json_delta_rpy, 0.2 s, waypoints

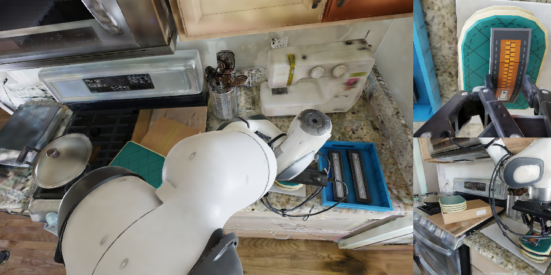R 498 -366 103, 18 -2 -98, 12 99 0, 41. Camera 142 -205 847, 53 16 -83, 7 -99 -15

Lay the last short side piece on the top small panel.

{"arm": {"position": {"x": 7.1, "y": -2.6, "z": -21.9}, "rotation": {"roll": 0.3, "pitch": -1.3, "yaw": -0.6}, "grip": 0.26}}
